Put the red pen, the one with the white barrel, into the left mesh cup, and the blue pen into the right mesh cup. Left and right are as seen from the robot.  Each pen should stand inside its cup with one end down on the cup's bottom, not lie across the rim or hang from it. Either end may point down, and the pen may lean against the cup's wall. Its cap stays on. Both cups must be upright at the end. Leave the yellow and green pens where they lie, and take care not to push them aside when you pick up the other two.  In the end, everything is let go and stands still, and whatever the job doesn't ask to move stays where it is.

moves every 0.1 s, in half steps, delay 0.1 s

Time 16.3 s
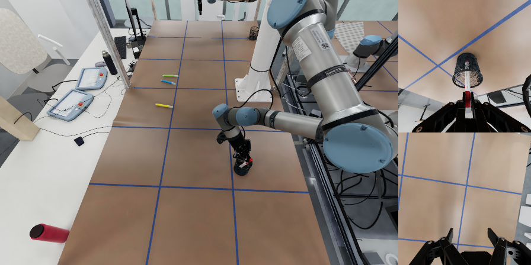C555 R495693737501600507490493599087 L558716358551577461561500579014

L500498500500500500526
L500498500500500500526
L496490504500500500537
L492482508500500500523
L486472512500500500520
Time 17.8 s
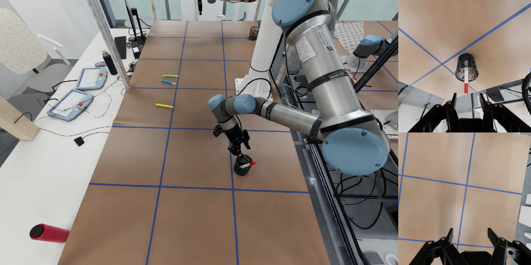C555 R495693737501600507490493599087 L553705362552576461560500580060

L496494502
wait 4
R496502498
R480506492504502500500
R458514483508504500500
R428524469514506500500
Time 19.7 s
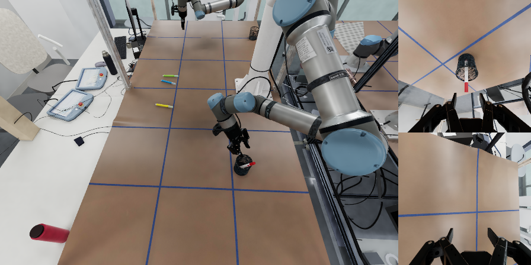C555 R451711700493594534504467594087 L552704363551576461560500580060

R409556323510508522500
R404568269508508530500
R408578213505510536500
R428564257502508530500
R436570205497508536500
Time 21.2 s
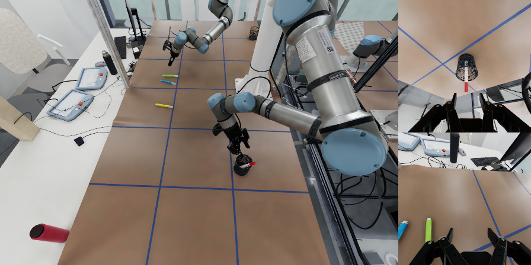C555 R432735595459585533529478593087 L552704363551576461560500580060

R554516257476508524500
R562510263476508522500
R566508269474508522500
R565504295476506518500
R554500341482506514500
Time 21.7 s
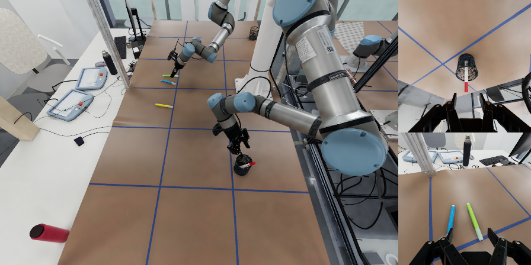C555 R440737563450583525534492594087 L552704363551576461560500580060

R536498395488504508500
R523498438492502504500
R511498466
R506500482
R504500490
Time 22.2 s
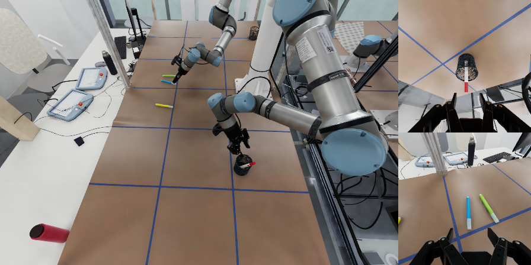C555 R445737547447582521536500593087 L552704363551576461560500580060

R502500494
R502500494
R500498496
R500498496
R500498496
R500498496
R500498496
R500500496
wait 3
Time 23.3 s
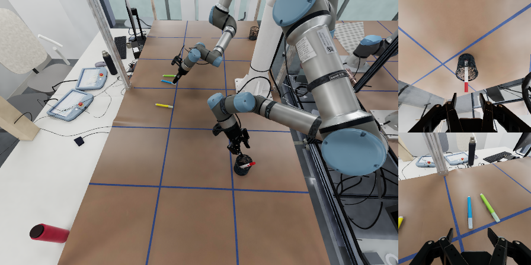C555 R445737547447582521536500593087 L552704363551576461560500580060

hold
R494506504500500502460
R486512510502500502460
R478518514502500502460
R474524518
R472526518500500500460
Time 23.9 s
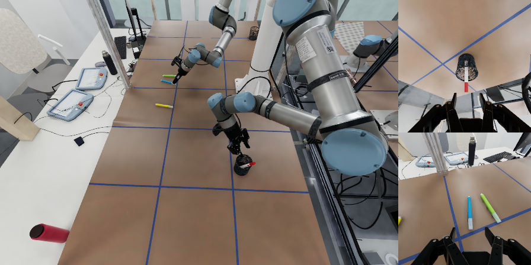C555 R444739547447582521536500593063 L552704363551576461560500580060

R470528518500500502472
R474532516500500500487
R478534514500500500489
R482528512500500500495
R486526510
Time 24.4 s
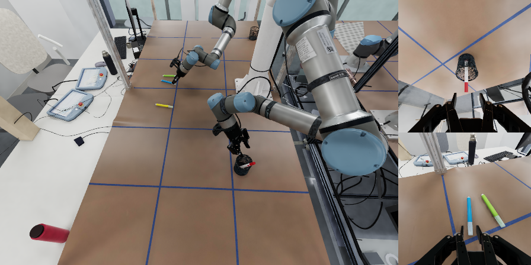C555 R441743549446582521536500593035 L552704363551576461560500580060

R490524508
R492520506
R494516504
R496510502500500500464
R496506502500500500464
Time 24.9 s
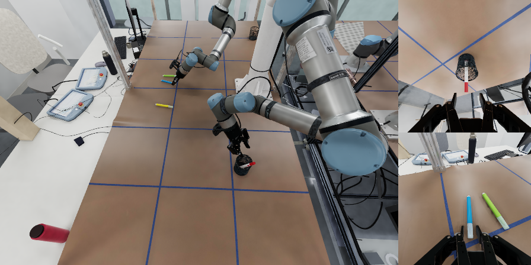C555 R440747550446582521536500593035 L552704363551576461560500580060

R498504502500500500464
hold
R498500502500500500474
R498500502500500500486
R498492502500500500486
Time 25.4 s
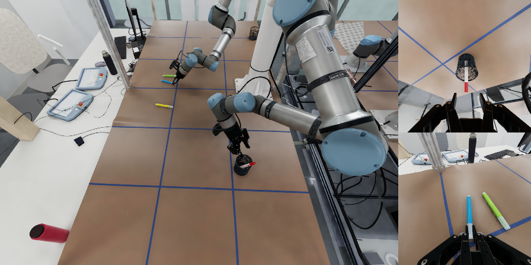C555 R439747550446582521536500593014 L552704363551576461560500580060

R498486502500500500486
R498474502
R498464502
R498458504
R500456506
R500464506
R500476506
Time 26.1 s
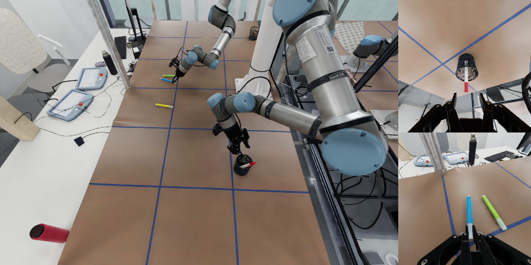C555 R439741549446582520536500593014 L552704363551576461560500580060

R500486506
R498494506
R498496508
R498498508
R498500508
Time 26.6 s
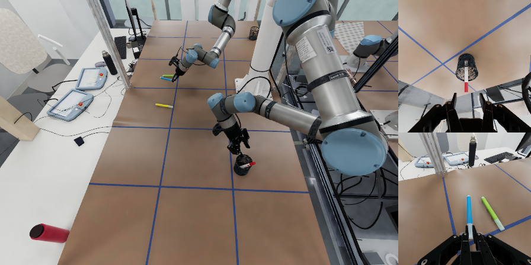C555 R439739550446582520536500593014 L552704363551576461560500580060

R498500506
R498500506
R498500506
R498500506
R500500506
R500500506
R500500506
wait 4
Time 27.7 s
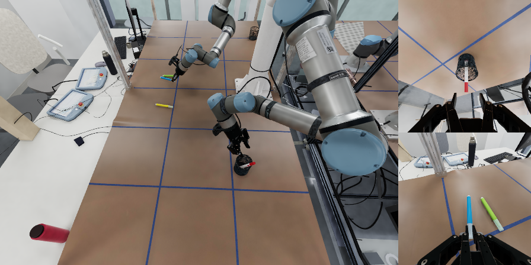C555 R439739550446582521536500593014 L552704363551576461560500580060

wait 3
R504500504
R512496520502500496490
R527488546504500492490
R547476577508498484490
R568462611510498480490
R590448639512498474490
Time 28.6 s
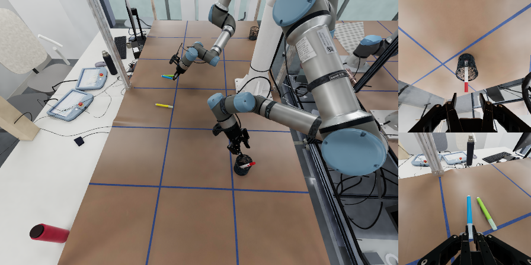C555 R443738557450583522536497593014 L552704363551576461560500580060

R613432664512498470490
R635418682511498466490
R653402696511498464490
R622420652508498472490
R632412654508500470490
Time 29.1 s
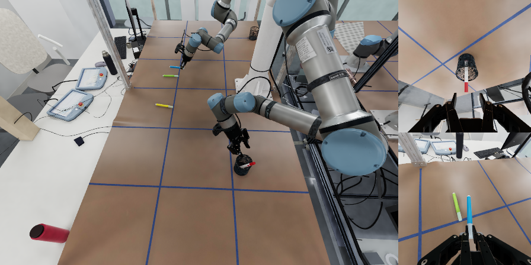C555 R461727582464589527533485593014 L552704363551576461560500580060

R640404654506500470490
R652394660506500470490
R658388658506500470490
R650392644504500472490
R632406620504500476490
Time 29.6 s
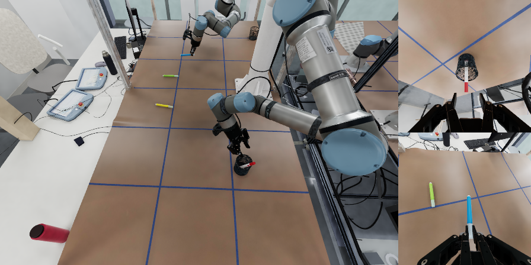C555 R483712606478593530530477593014 L552704363551576461560500580060

R599428588502500482490
R567454557502500488490
R538472531500500494490
R520486516
R508494506
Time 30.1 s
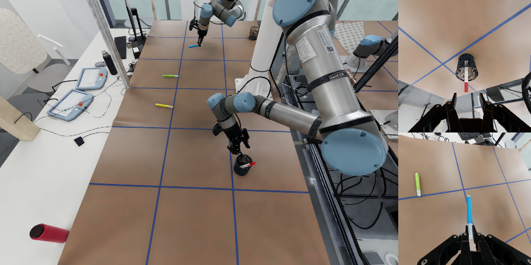C555 R495703616485594531528474592014 L552704363551576461560500580060

R504498502
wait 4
R508502512502500498490
R531512546506496488490
R565522595510492474490
R610530654513488458490
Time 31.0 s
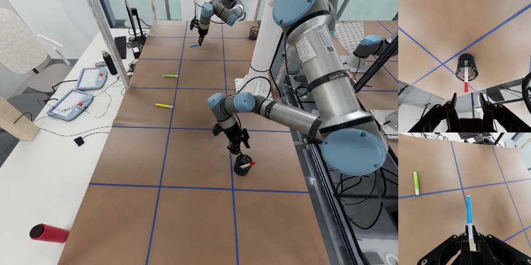C555 R497704620487594532527473592014 L552704363551576461560500580060

R655530708515486442490
R635522676513488452490
R669510701511488442490
R703492717507488432490
R669488675505490444490
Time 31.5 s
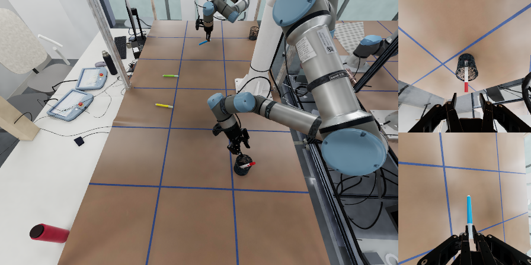C555 R519708648510592538511461591014 L552704363551576461560500580060

R703468689501492436490
R652470634499496452490
R686450647495498444490
R712430649489500438490
R676438617489500450490
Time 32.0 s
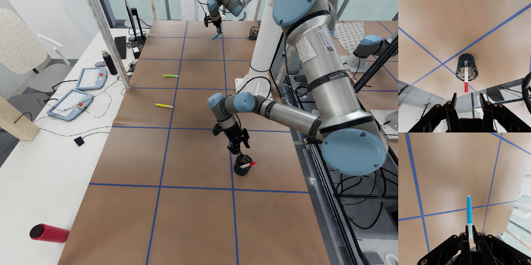C555 R546703673536585539496460591014 L552704363551576461560500580060

R692422613485504446490
R691412595481506448490
R691404583479508450490
R671408565479510456490
R633424544483508466490
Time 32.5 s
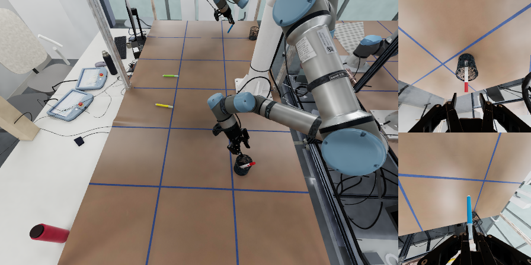C555 R575690689559575531488470595014 L552704363551576461560500580060

R586448527490506478490
R550470513494504488490
R526484508496502494490
R514492504
R506496502
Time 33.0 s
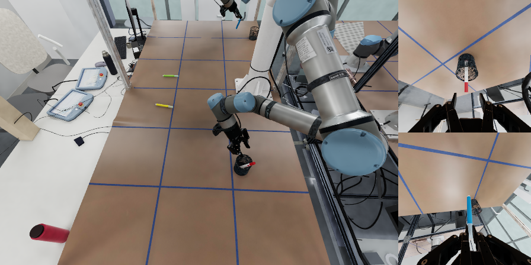C555 R586684692566570526488476596014 L552704363551576461560500580060

hold
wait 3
R518512510498500492490
R561536535492496476490
R623562578485494452490
R682568633479492432490
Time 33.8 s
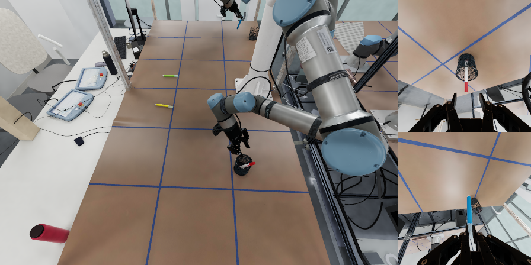C555 R590686694570567524486479597014 L552704363551576461560500580060

R660554620481492442490
R682530657481494436490
R675500671483496440490
R650484662485498448490
R608480624491500462490
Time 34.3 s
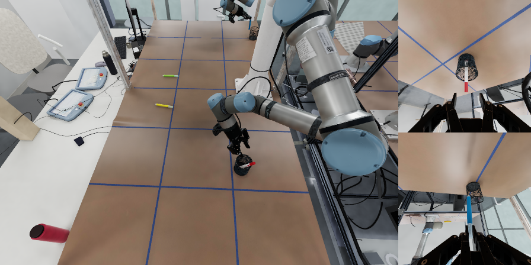C555 R617693715588543521478495598014 L552704363551576461560500580060

R565482581494500476490
R535488545498500486490
R516494524498500494490
R508496512
R504498506
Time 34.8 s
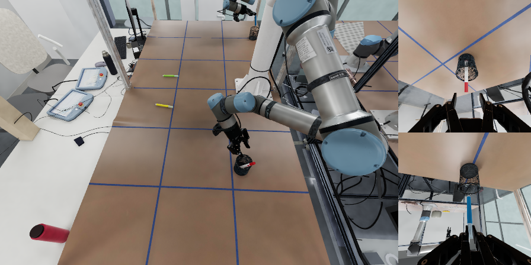C555 R625691725592535520478500598014 L552704363551576461560500580060

R502500504
hold
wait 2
R500508504
R498534506
R496568506502498502490
